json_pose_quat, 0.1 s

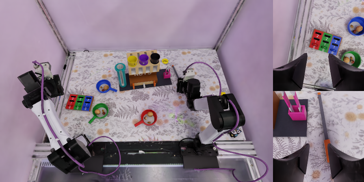R 395 -253 71, 91 12 -39, 13 -99 0, 41. L 247 435 261, 75 14 -65, 19 -98 0, 46. Camera -180 15 967, 50 2 -86, 0 -100 -2
{"right": {"position": [0.395, -0.253, 0.071], "rotation": [0.034, -0.832, -0.054, -0.551], "gripper": 0.041}, "left": {"position": [0.247, 0.435, 0.261], "rotation": [0.038, -0.905, -0.085, -0.416], "gripper": 0.046}}

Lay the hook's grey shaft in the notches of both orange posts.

{"right": {"position": [0.393, -0.253, 0.067], "rotation": [0.035, -0.836, -0.054, -0.544], "gripper": 0.040}, "left": {"rotation": [0.038, -0.904, -0.085, -0.417]}}
